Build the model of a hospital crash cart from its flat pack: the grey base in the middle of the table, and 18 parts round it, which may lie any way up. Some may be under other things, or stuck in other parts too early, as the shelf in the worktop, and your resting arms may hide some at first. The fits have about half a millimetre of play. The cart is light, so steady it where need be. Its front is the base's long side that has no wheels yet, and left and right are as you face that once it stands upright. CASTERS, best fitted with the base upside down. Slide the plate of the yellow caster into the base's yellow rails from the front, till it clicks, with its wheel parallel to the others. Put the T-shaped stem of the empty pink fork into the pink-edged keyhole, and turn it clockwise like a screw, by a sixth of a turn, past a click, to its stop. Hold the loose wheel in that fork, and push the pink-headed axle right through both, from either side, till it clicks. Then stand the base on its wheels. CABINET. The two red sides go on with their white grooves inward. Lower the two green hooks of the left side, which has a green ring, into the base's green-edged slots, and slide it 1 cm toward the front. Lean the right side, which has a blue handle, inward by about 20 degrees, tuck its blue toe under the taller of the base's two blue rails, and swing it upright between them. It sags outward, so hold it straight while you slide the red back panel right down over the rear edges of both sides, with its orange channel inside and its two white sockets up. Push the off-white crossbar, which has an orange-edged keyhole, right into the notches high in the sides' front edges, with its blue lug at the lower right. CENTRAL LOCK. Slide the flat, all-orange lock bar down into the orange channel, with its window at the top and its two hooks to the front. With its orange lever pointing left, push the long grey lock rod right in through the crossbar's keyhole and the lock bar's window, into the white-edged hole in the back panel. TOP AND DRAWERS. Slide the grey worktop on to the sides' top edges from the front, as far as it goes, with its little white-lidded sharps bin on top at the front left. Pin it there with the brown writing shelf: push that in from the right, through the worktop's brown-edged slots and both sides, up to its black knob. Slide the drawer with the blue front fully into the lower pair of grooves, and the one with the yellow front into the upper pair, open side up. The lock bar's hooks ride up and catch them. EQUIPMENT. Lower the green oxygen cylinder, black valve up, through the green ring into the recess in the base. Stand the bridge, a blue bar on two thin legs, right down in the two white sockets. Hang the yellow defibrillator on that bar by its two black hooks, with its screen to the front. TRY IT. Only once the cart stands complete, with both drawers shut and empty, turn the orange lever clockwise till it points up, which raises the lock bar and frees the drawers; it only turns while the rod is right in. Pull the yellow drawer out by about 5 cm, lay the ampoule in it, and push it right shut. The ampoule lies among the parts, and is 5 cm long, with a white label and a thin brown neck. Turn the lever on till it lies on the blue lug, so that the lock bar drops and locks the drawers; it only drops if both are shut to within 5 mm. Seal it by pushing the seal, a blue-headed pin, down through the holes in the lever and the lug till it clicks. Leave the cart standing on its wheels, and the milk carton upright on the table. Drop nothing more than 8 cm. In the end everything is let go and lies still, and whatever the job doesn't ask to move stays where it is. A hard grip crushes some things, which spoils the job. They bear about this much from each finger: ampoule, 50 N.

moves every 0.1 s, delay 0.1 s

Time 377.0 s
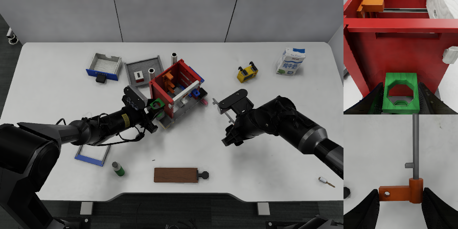C564 R543676322487597523582497557044 L488686349566549557565500424032

R469489498500493502490
R471489497500494502490
R480491498499496502490
R485496502
